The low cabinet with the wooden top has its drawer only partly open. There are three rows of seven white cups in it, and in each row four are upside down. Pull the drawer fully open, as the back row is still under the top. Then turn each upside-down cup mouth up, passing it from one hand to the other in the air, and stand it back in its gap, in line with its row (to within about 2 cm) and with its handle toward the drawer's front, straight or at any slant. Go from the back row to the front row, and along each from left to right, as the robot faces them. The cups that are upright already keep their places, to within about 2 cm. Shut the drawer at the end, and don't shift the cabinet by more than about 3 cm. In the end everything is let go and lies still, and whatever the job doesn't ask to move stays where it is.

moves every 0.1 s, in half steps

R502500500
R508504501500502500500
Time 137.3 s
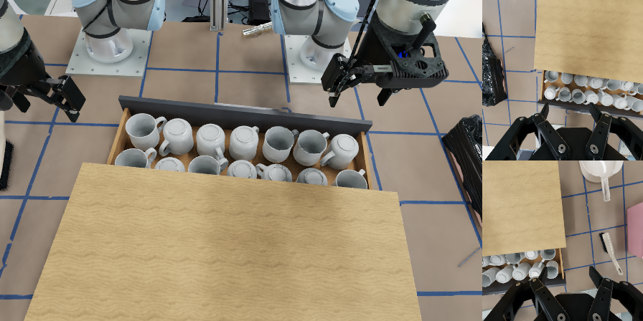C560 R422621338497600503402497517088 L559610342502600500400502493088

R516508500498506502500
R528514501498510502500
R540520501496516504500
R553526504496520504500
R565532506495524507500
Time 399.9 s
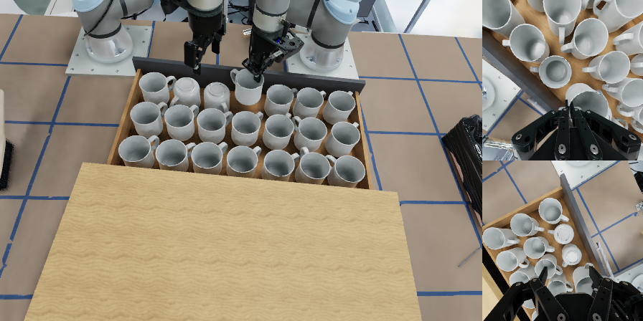C560 R488648404500600500549500587087 L524668413497600497426496433006

R511532507500458500500 L500528500
R511530507500458500500 L500526500
R509528505500458500500 L500524500
R509526505500458500500 L500522500
R508524503500460500500 L500520500
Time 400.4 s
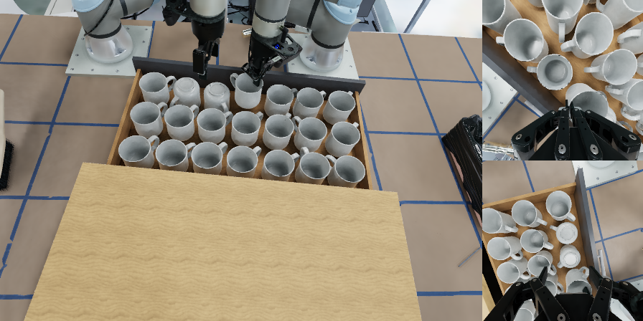C560 R489653405500600500526500596087 L524672413497600497426496433006

R508522503500462500500 L500518500
R508522503500470500500 L500518500
R508520503500476500500 L500516500
R506518503500486500500 L500516500
R506518503500492500500 L500514500
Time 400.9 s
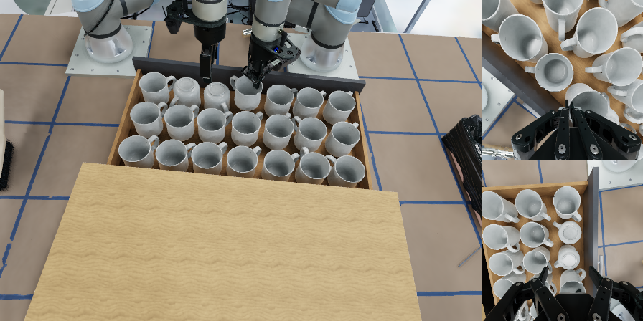C560 R490655405500600500512500599087 L524674413497600497426496433006

R506516503 L500514500
R506514503 L500512500
R506514501 L500512500
R506512501 L502510500
R504512502 L502510500
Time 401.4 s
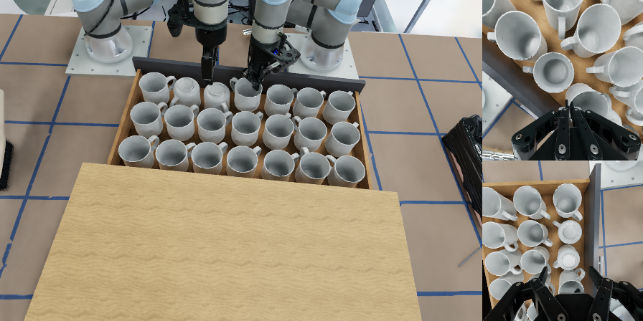C560 R490657405500600500511500599087 L524676413497600497426496433006

R504512502 L502510500
R504510502 L500510500
R504510502 L500510502
R504510502 L500510502
R504510502 L500510502
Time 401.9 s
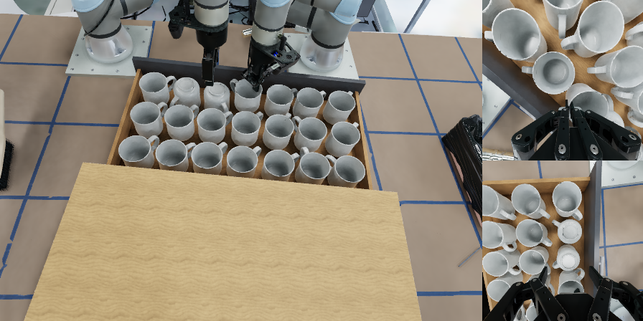C560 R491659406500600500511500599087 L524677413497600497426496433006

R504508502 L500508500
R504508502 L500508500
R504508502 L500508500
R504506502 L500506500
R504508502 L500506500
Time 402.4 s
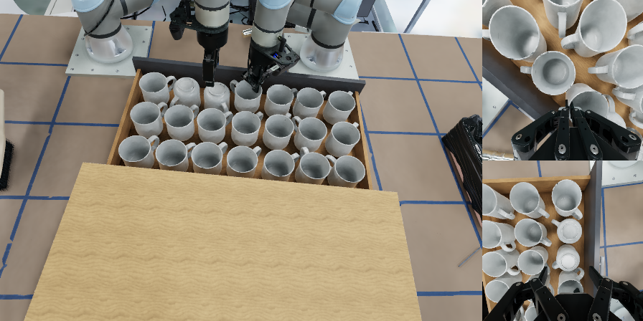C560 R491660406500600500511500599087 L524679413497600497426496433006

R504508502 L500506500
R502508500 L500506500
R502508500 L500506500
R502508500 L500506500
R504506500 L500504500
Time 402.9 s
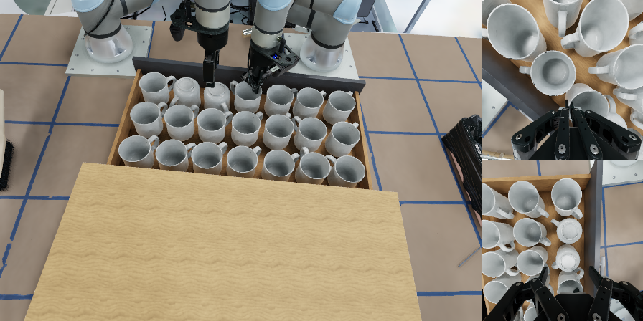C560 R491661406500600500511500599087 L524679413497600497426496433006

R504506502
R504508502
R504506502
R502506502
R502504500
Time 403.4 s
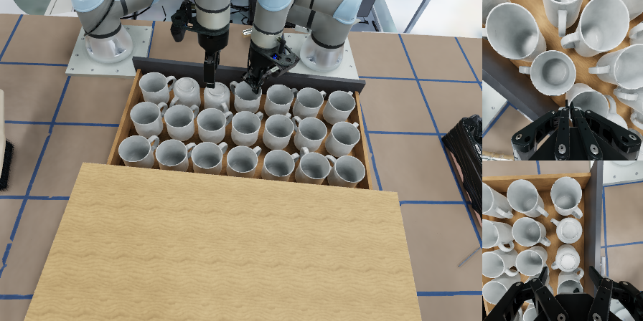C560 R492661406500600500511500599087 L524680413497600497426496433006

hold
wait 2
R504512502 L500500500500500500514
R506524501 L500500500500500500513
R508534503 L500498500500500500513
R511540505 L500498500500500500513
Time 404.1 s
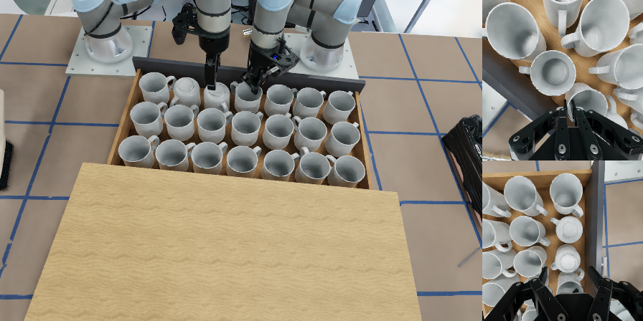C560 R492664406500600500511500599087 L524680413497600497426496433016

R511544505 L500490500500500500505
R511546505 L500482500
R509548505 L500474500
R508548503 L500468500
R506548503 L500466498
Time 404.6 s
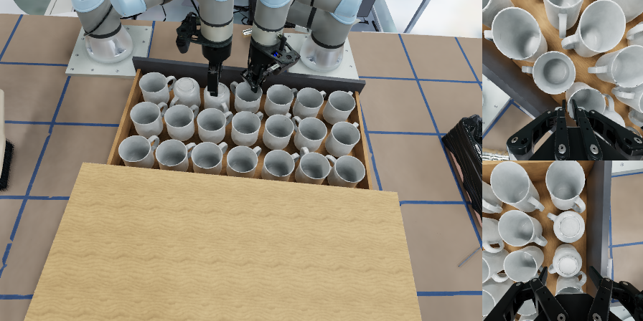C560 R494671407500600500511500599087 L524677413497600497426496433019

R504548502 L498464498
R502548502 L498466498
R500548500 L498466496
R500546500 L496466496
R500540500 L493466495
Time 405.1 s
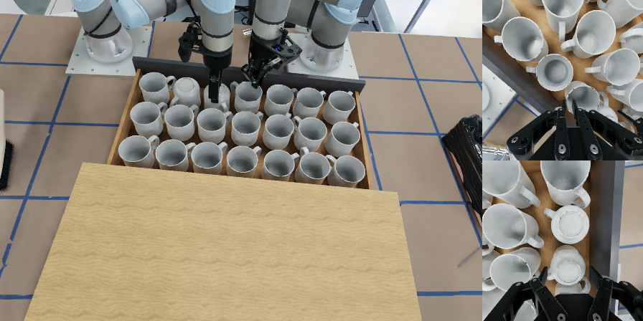C560 R494678407500600500511500599087 L524672413497600497426496433019

R500536500 L491466495498496502500
R500526500 L489466493499492506508
R500518500 L489466493497486510508
R500510500 L487468491498482514508
R500504500 L487468491496478517508
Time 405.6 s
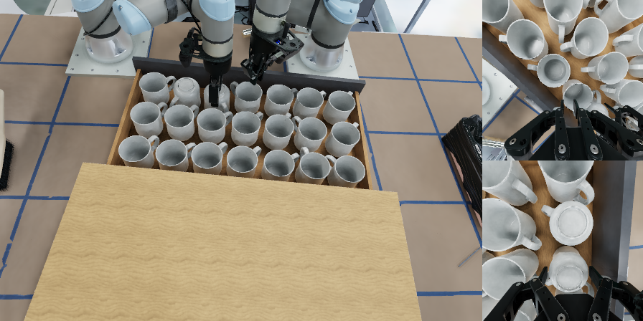C560 R494682407500600500511500599087 L522667412494600496430493429026

R500498500500500500460 L485468490496476519500
R500496500500500500460 L485470490496476519500
R500494500500500500460 L485472490498476520500
R500492500 L483472490498476520500
R500482500500500500460 L483472490498476520500
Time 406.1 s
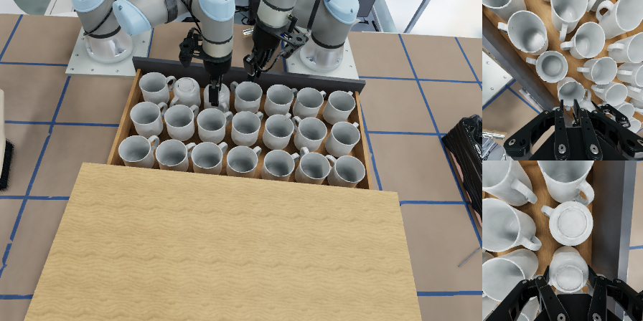C560 R494682407499600500511500599076 L520663410486599494439486422027

R500470498500500500460 L483472490498474520500
R502458498500500498460 L483472490500474520500
R502452498 L483474490500474520500
R502448498 L483474490500476520500
R502448498 L482474488501476522500
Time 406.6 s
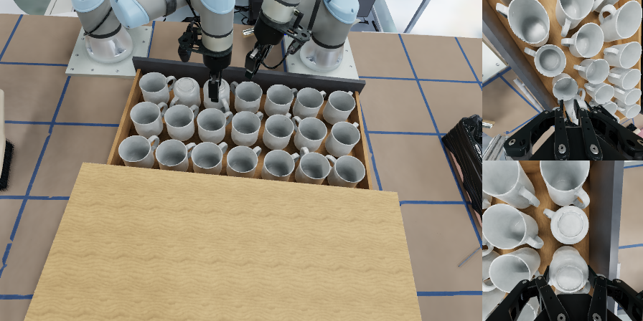C560 R494677407500600500511500599076 L517659409475596491453480414027

R502446498 L480474488503476522500
R500446498 L480472488503476522500
R500446498 L480474488503476522500
R500446498 L480474488503476522500
R502446498 L482474488505476522500
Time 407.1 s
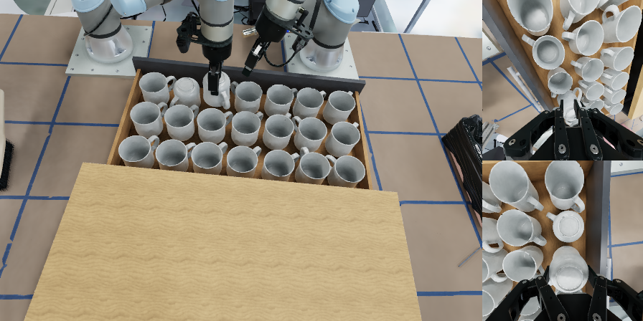C560 R494669407500600500511500599076 L514655407466593488466476409027

R502446498 L482474486505476522500
R502446500 L482474486505476522500
R500446498 L482474486505476522500
R500446498 L480474486505478522500
R496446496 L480474486507478521500
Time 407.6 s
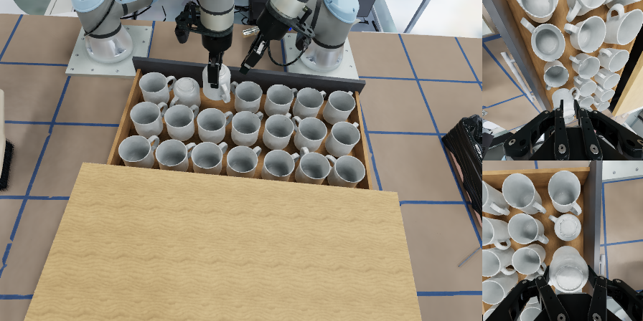C560 R494662407500600500511500599076 L511651405457589485481475405027

R493448495 L480474486507478521500
R489450491501494494490 L480474486507478523500
R484452488503488488490 L482476486507478523500
R480454486505480477490 L482476486507478523500
R478456484506474469490 L482476484509478523500
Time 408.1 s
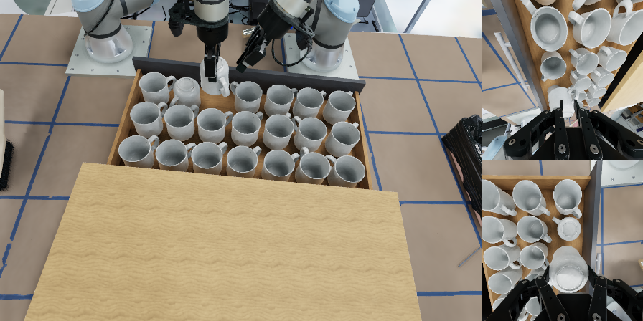C560 R492656406503600501508499600076 L509648403450585483493477403027

R476460485508468463490 L482476484509480523500
R474460485507466459490 L480474484509480523500
R474462485505464455490 L480474486509480523500
R474462483503464453490 L480474486509480523500
R476462483501464454490 L480474486511480523500
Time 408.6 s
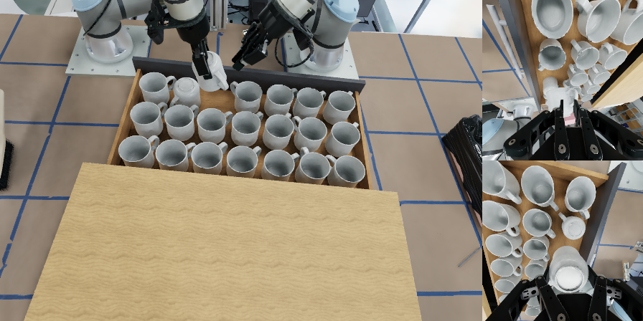C560 R488650403524597508488495599076 L506643401441578481507482402027

R476462483500464452490 L482476486511480523500
R478464484498464452490 L482476484511480523500
R478464484496464450490 L482476484511482523500
R480466486494466450490 L482476486513482525500
R480468488494466450490 L482478486513482525500
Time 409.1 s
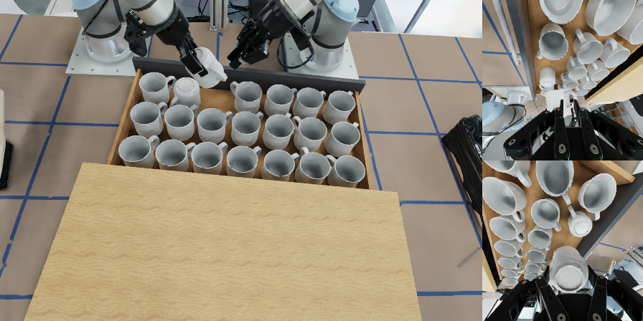C560 R485645401546588514469501595076 L503640398434572479519489402027

R482470488492468449490 L484478488513482525500
R485472490490470449490 L484480488513482525500
R485474490488470449490 L487482489513484525500
R487474489488472447490 L487482489513484525500
R489476491486474447490 L487484489515484524500
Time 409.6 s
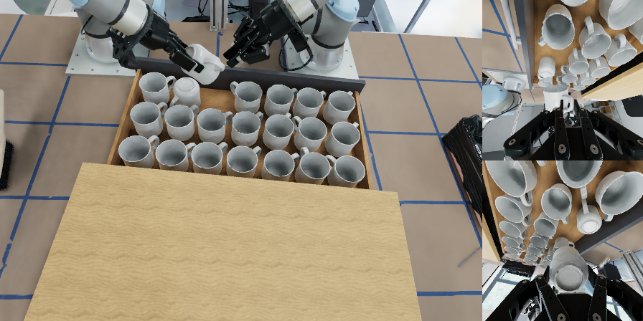C560 R482641400564574520456515588076 L500636397427564477528498404027

R489476491486474447490 L489486491515484524500
R489480491484476448490 L489486491515484524500
R491480491484478446490 L489488493515486524500
R491482493482480446490 L491488493515486524500
R493482493482480446490 L491490493515486524500
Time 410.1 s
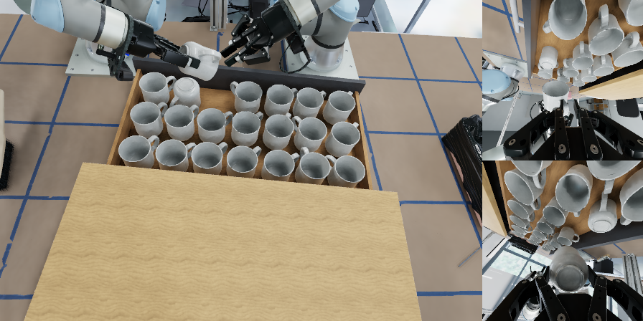C560 R481638399580556524451535580076 L499634396421556476535510407027

R493482493480482446490 L491490493515486524500
R493484493480484446490 L493490495517486524500
R493482491480486446490 L493492495517488524500
R493484493477488444490 L493492495517488524500
R493484493477490444490 L493492495517488524500
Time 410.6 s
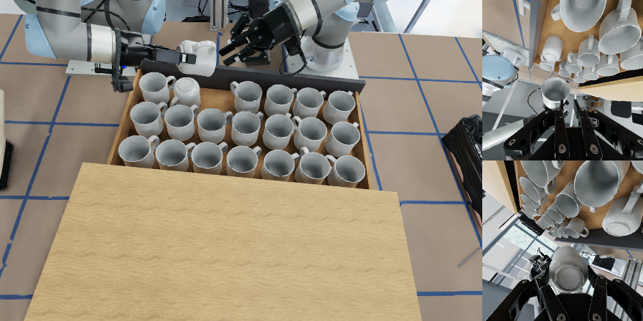C560 R480636398590534527457556571076 L498633395416548475540522411027

R493484493477492444490 L493492495517488526500
R493484493475494444490 L494492497517490526500
R493486493475494444490 L494494497517490526500
R495486493475496444490 L494494497517490524500
R495486493475498444490 L494494497517490524500
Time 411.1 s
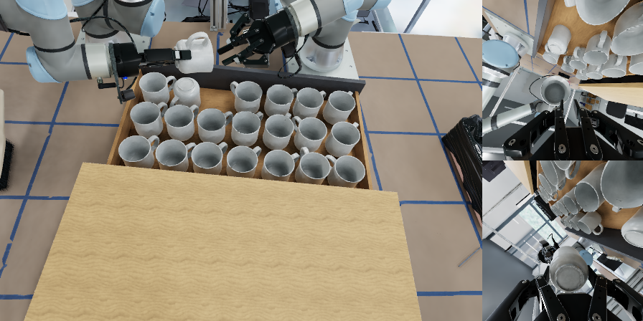C560 R479635398595510529473574562076 L497632394412539474541535416027

R495486493476500446490 L494494497514492520500
R493486493476502446490 L494494497512494517500
R493486493478504446490 L494496497507496511500
R493488493478506448490 L494498497505498505500
R493490495483506458490 L496498496
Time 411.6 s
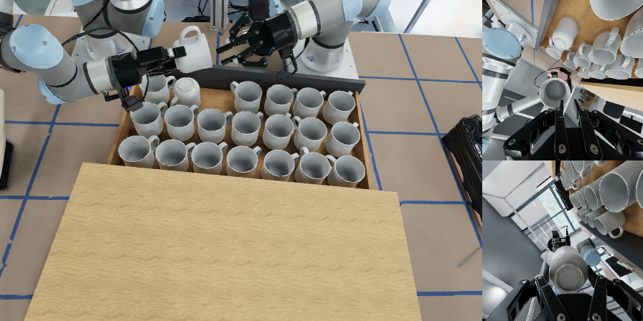C560 R478633397595487528496585552076 L496631393410533473540543419027

R495490495483506460490 L494500499
R495490495483508462490 L494502499
R495490495486506467490 L496502498
R495492495489506473490 L496500498
R495492495491504477490 L498500498
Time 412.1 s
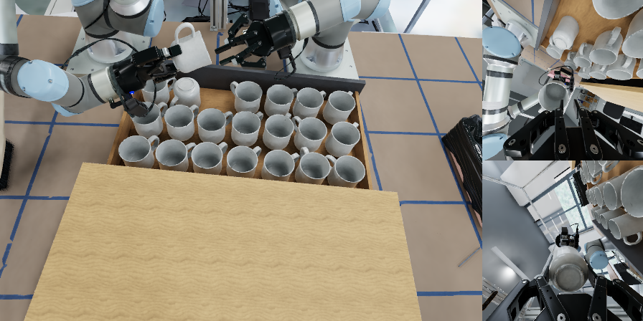C560 R477632396592471527514588545076 L495631393410533473540543419027

R496492496494504485490
R498494496495502489490
R498496498497502494490
hold
hold
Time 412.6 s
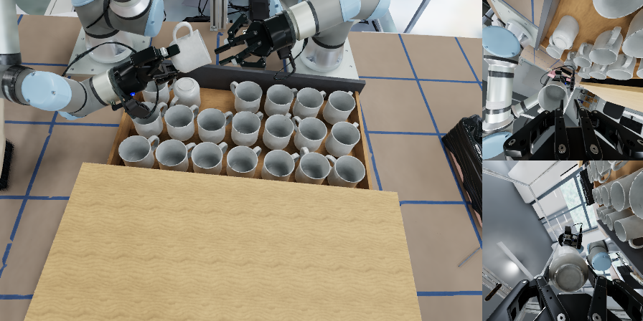C560 R477631396591467527519588543076 L495631393410533473540543419027

hold
hold
L490506497500498502500
L479510496498496504500
L469514494
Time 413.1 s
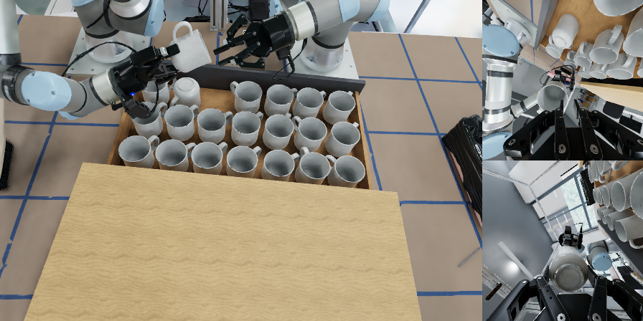C560 R477631396591467526520588543076 L494631392410533472541543419027

L461518492
L457518491
L457518491
L458516489
L465512490
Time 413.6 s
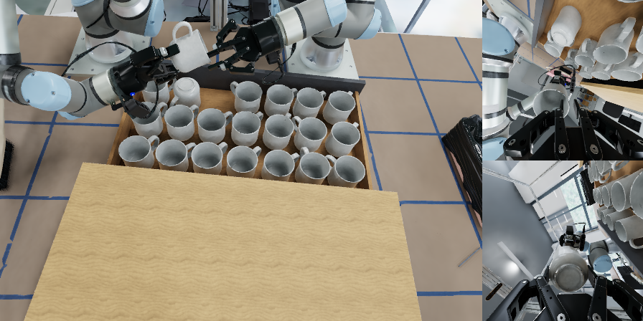C560 R477631396591467526520588543076 L488634391410532471541543420027

L471510491
L479508494
L487504495
L492504499500500500474
L496502498500500500474
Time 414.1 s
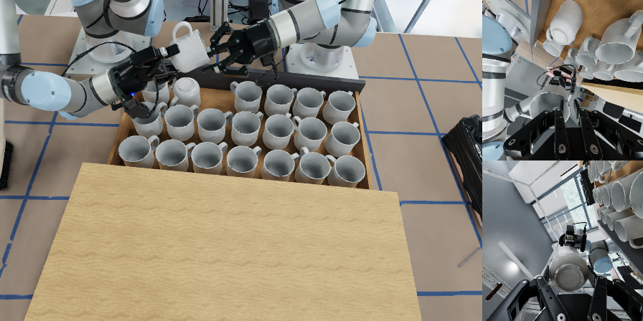C560 R477631396591467526520588543076 L485635390410532471541543420027

L498502500500500500474
hold
L500500500500500500486
L502502498500500500492
R498498502500498498514 L502502498500500500492
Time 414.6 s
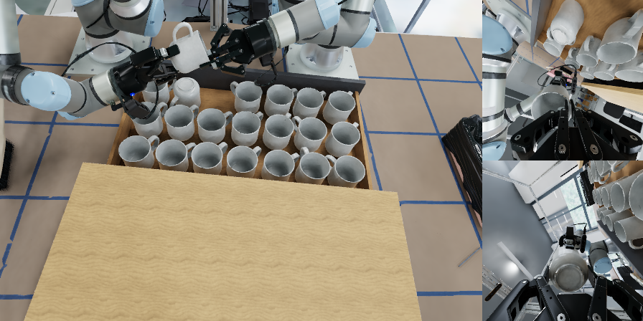C560 R477632396591467526520588543076 L484635390409531471540543419009

R498498502500498498512 L502502498500500500492
R488502499500498498512 L510502503
R479506496500500500512 L521504506
R469510492500500500510 L525514511500500496492
R462516486500500502500 L522522518499502492493
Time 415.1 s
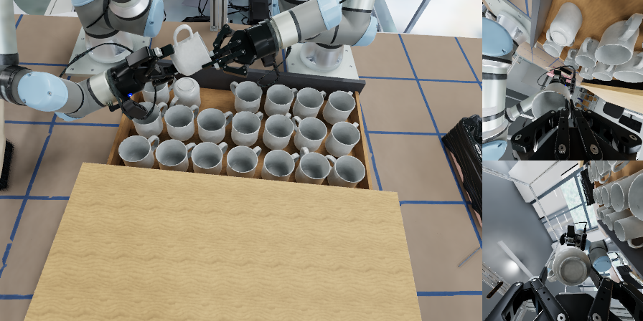C560 R475632396590467527520588542087 L486635390410532471541543420007

R460516487 L520530518499502490493
R460518489506498513500 L516534518495506476493
R463518490509496523500 L516538518492508465493
R467520494513496539500 L514538516488512453493
R470522500516494549500 L512536517486516445493
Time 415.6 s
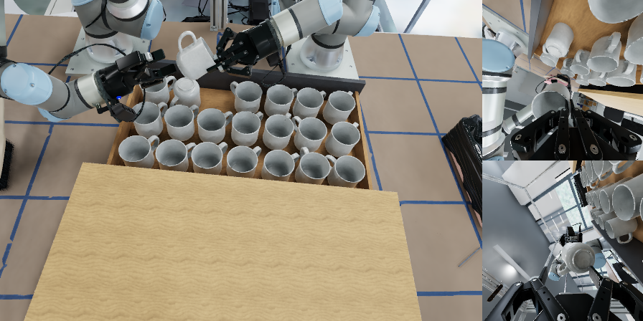C560 R469634394592474528511589545087 L489641393414543473544535417007

R474524503519496556500 L510534517485520439493
R478524505521496562500 L510530517485522437493
R481524508522500564500 L510528515487524437493
R485524508522502566500 L510526515489526437493
R487522510522504566500 L510524513491528437493
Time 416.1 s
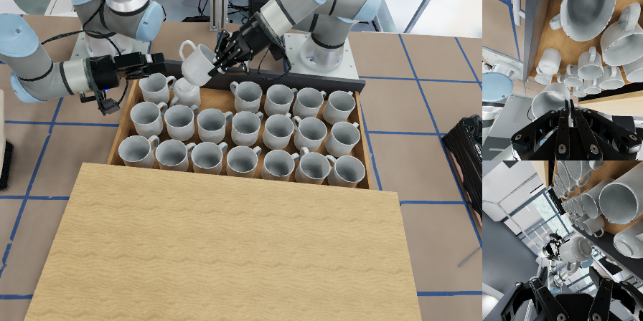C560 R466637395596498529486584553087 L490646395427565477543517411007

R489522509522506566500 L510522513491530437493
R491520511522508566500 L509520511493532438493
R493518511522510566500 L509518511495532438493
R493518511522514566500 L509516509497534440493
R495516509520516564500 L509516509499534440493
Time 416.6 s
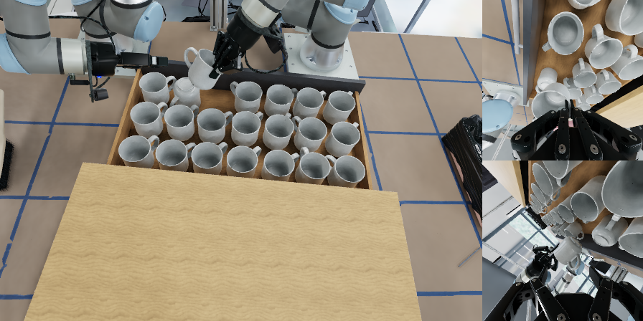C560 R465641397591531527459565564087 L491649396451586485530500404007

R495516509520518564500 L509514509501536439493
R495514507518520564500 L509512509503538441493
R495512507518522564500 L509512509505538441493
R495512507515522563500 L509510507507538443493
R495510507513526563500 L507510507510538445493
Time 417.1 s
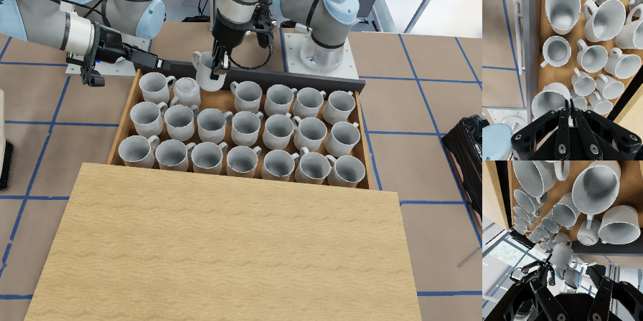C560 R464643398580555524448545572087 L492651397475597493512495401007

R497510506513526563500 L507508507510536448493
R496510504511530561500 L507508505509530459493
R496508504509530561500 L505506505508524469493
R494508503507532560500 L505506505506516479493
R494508503505532560500 L505506505503510488493
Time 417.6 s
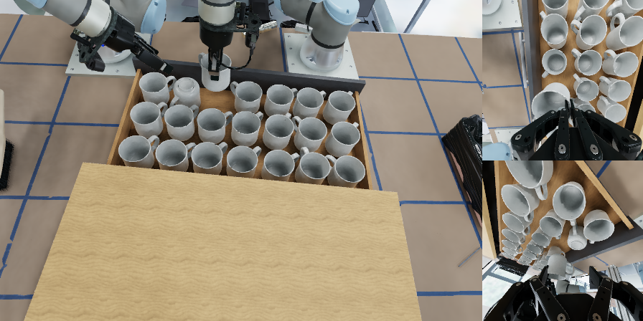C560 R463645399561577519447522582087 L493653398497600499496499400007

R496504500503526546500 L502506504501506494493
R496504500501526544500 L502506504
R498502500499528542500 L502506504
R498502500500524536500 L502504504
R498502502498526538500 L502506504
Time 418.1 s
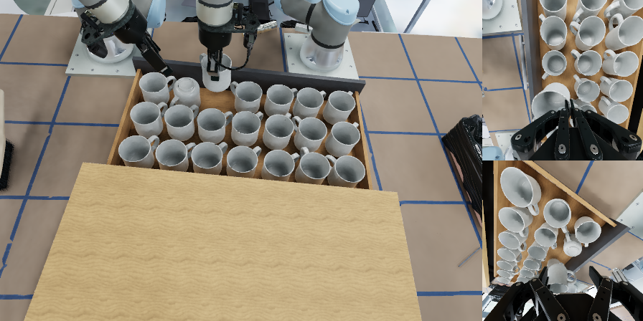C560 R462646400540591512457507590087 L494654398500600500493500400007

R496504502497528541500 L502508504
R498504502496524535500 L502506504
R498504502496524535500 L502508504
R498504502496522533500 L502508504
R498504500497518527500 L502506504
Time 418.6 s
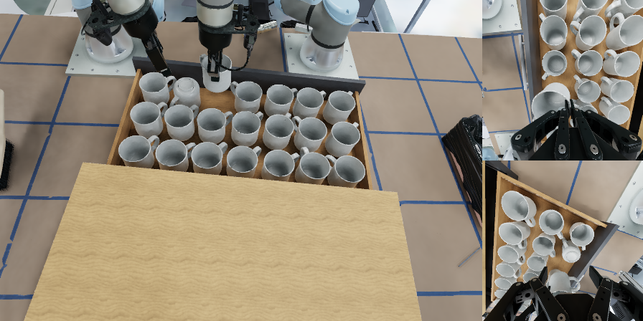C560 R462646401525597507466501594087 L494654399500600500493500400007

R498504502498514518500 L503508506
R500504502497510512500 L503508506
R500502502499506506500 L503506506
L502504504
L502504504
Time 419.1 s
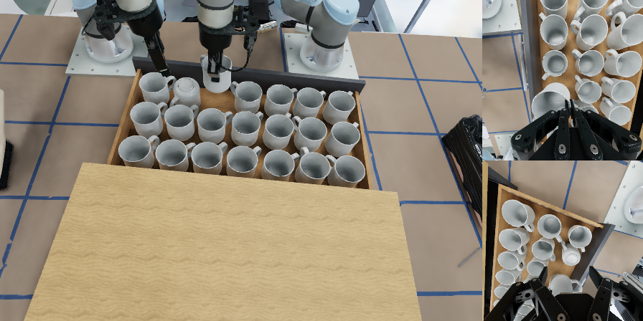C560 R461647401517598505472500596087 L494655399500600500493500400007

L502502502
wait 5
R505512505 L500510504508498501493
R509520509 L499522508514498502493
R514530513 L497532506514500502493
R516536514 L496540504510500501493
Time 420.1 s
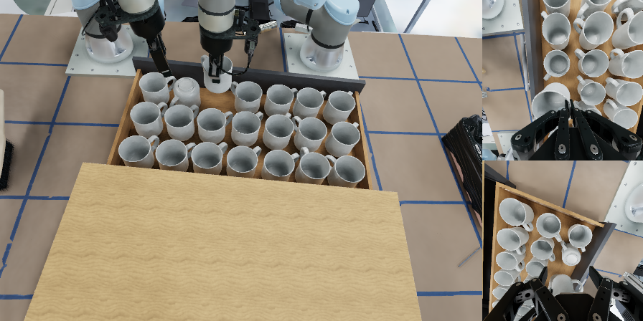C560 R462649402517598505472500596087 L494658400499600504493504400007

R516538516 L496544502506500501493
R516538516 L498546500
R516536516 L498544500
R516536516 L500542500
R514534514 L500540500
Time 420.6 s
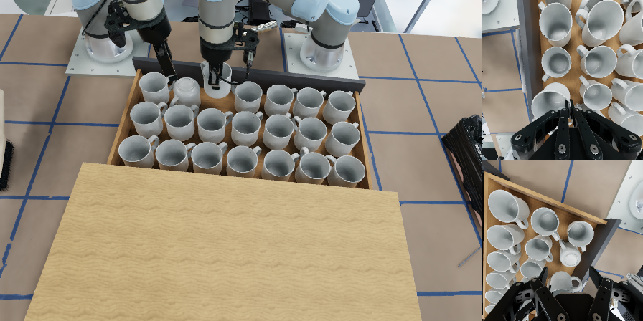C560 R465654404517598505472500596087 L494664400499600506493506400007

R514532514 L500538500
R512528513 L500534500
R512526513 L498532500
R511524511 L498530500
R509522511 L498528500
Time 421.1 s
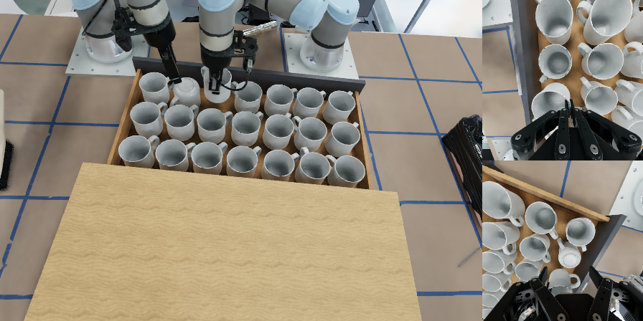C560 R467658406517598505472500596087 L494669400499600506493506400007

R509520509 L498526500
R509520509 L500524500
R507518507 L500522500
R507516507 L500520500
R507516507 L500520498
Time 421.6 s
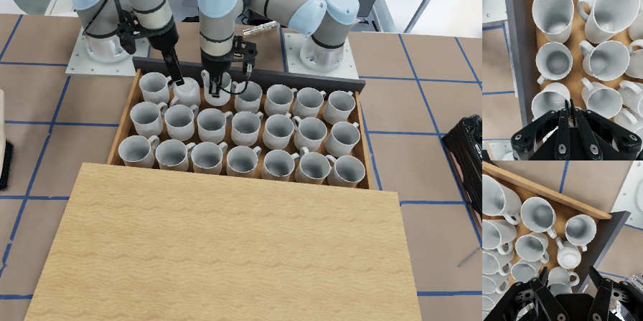C560 R468661407517598505472500596087 L494672400499600506493506400007

R505514505 L498518498
R505514505 L498518498
R505512505 L498516500
R505512505 L498514500
R505510505 L500514500
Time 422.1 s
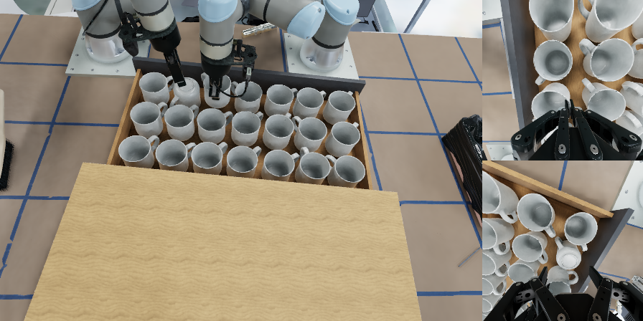C560 R469663408517598505472500596087 L494674400499600506493506400007

R504510504 L500512500
R502508504 L500512500
R502508504 L498512500
R502508504 L498512500
R502508504 L498512500
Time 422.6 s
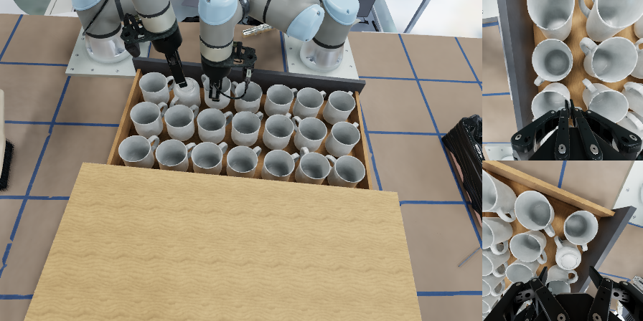C560 R470664408517598505472500596087 L494676400499600506493506400007

R502508504 L498510500
R502506502 L498508500
R502506502 L498508500
R502506502 L498508500
R502506502 L498508500
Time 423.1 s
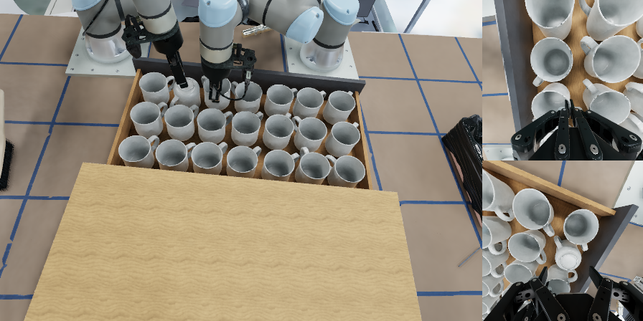C560 R470665409517598505472500596087 L494677400499600506493506400007

R502506504 L500508500
R502506504 L500508500
R500506502 L500506500
R500506502 L500506500
R502506502 L500506500
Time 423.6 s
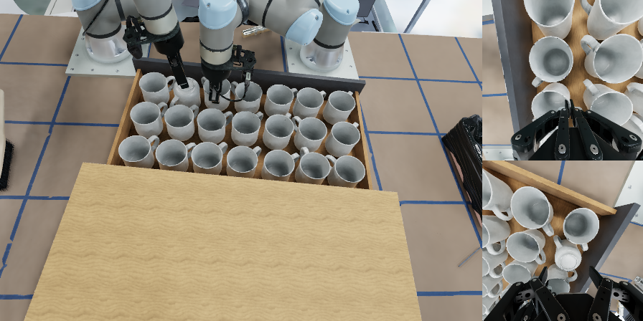C560 R470666409517598505472500596087 L494678400499600506493506400007

R502506502 L500506500
R502506502 L500506500
R502506504 L498506500
R500504502 L498506500
R500504502 L498504500
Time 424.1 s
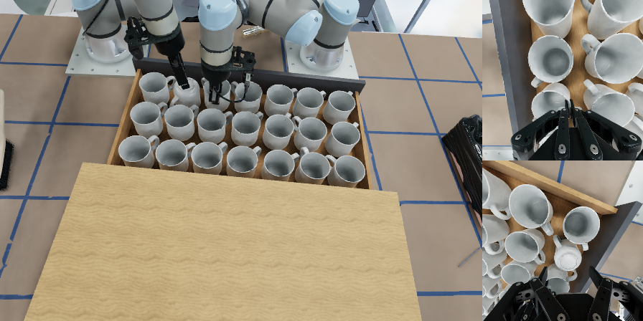C560 R471667409517598505472500596087 L494679400499600506493506400007

hold
hold
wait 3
R502510504500496500500 L500500500500500500514
R505522505500492500500 L500498500500500500511
R507532505500492500500 L500496500500500500511
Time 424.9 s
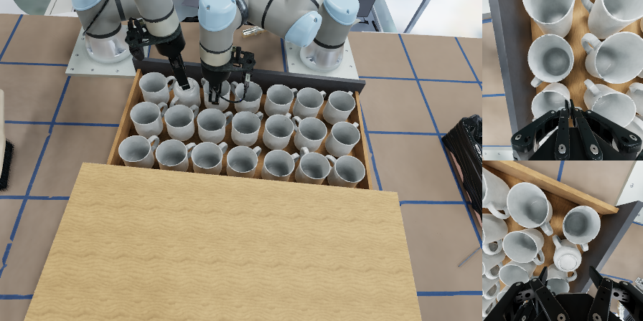C560 R471668410517598505471500596087 L494679400499600506493506400011

R507540505500494500500 L500496500500500500511
R505544505 L500486500
R502546504 L500478498
R502548502 L500468498
R500548502 L500464498
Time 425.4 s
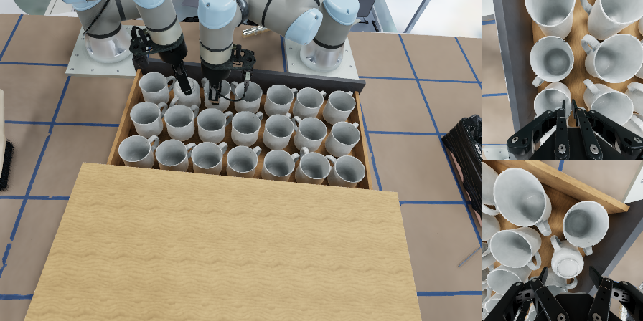C560 R472674410517598506470500595087 L494678400499600506493506400018

R500546500 L500462498
R500544500 L500460498
R500536500 L498460500
R500530500 L496460502
R500520500 L495462505498500502508
